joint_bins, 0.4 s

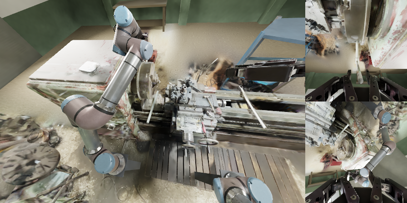R joints 101 -115 72 -98 -53 -4, 280 -99 968, 50 71 -50, -65 69 32, 60. L joints 64 -66 42 -111 -70 -18, 797 302 812, 75 0 -66, 0 100 0, 44. Camera 31 77 1162, 54 14 -83, 14 -99 -7

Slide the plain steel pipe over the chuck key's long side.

128 128 128 128 128 128 175 126 123 128 134 130 126 147
